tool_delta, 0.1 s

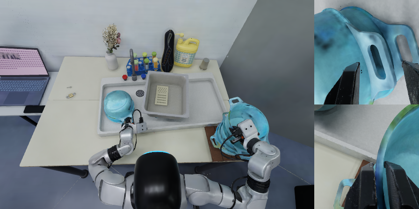R 354 601 249, -24 59 77, 87 -21 44, 7. L -112 787 357, -7 68 73, 7 73 -68, 35. Camera 868, 5 86 51, 100 -5 0

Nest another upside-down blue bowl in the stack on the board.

R497509496496499502493 L500500500500500500501
